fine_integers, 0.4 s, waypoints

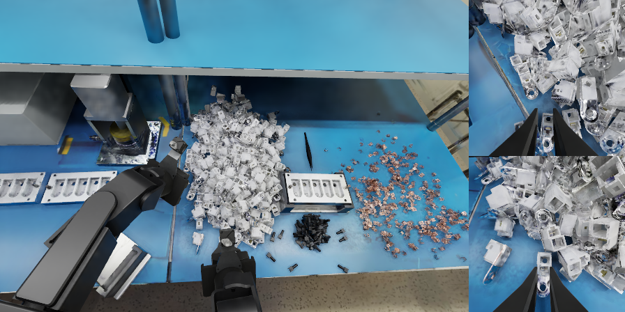R 500 -91 24, 71 6 -71, 8 -100 -1, 13. L 674 6 42, 52 -39 -76, -59 -81 1, 16. Camera 432 -68 553, 50 -10 -86, -7 -99 8
49973,-9061,2427,-28616,-1075,-11874,1260,67407,610,4159,26250,-8450,9599,1599

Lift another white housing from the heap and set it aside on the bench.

49868,-9379,3518,-28615,-1080,-11877,526,67374,607,4081,26257,-8454,9576,1580
